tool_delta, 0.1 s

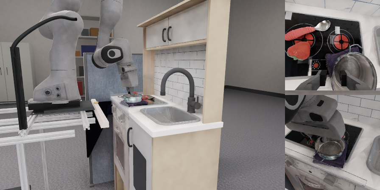R -62 169 1020, 18 98 -7, 34 -13 -93, 26. Camera 215, 0 17 98, 100 0 0

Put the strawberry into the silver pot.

R513483467506494500516
